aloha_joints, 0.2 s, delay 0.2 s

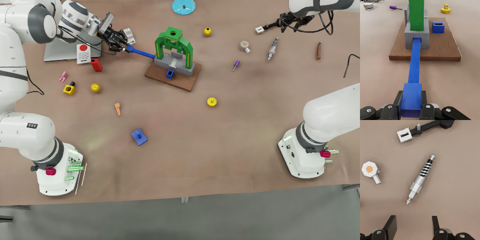R joints 7 -12 -5 -144 -4 139 3, 475 -519 219, 12 -4 -99, 0 -100 4, 51. L joints -9 51 0 -89 -58 104 141, 566 237 44, -37 -79 -50, -91 42 0, 25. Camera -315 14 1057, 41 -2 -91, -6 -100 -1
[-0.153, 0.892, 0.003, -1.560, -1.016, 1.817, 2.457, 0.28, 0.118, -0.208, -0.092, -2.517, -0.077, 2.433, 0.054, 0.57]

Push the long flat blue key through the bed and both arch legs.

[-0.200, 0.859, -0.034, -1.628, -1.055, 1.893, 2.453, 0.01, 0.118, -0.208, -0.092, -2.517, -0.077, 2.433, 0.054, 0.56]
